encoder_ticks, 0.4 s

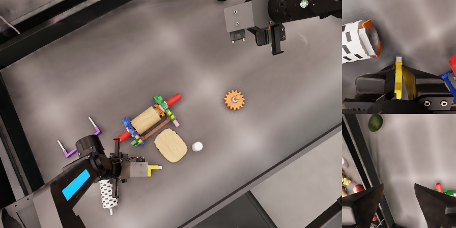R joints -7 112 66 -14 0 -77, 448 -300 329, 49 -7 -87, -82 30 -48, 51. L joints -8 167 92 -20 10 119, 362 166 14, -13 -17 -98, 81 -59 0, 11. Camera 298 22 767, 16 -11 -98, -58 -81 -1
1971,3319,2794,1892,2048,1169,51,1954,3951,3099,1826,2162,3406,11

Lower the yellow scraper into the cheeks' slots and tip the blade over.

2028,3389,2788,1978,1988,1519,34,1944,3867,3017,1855,2167,3313,0
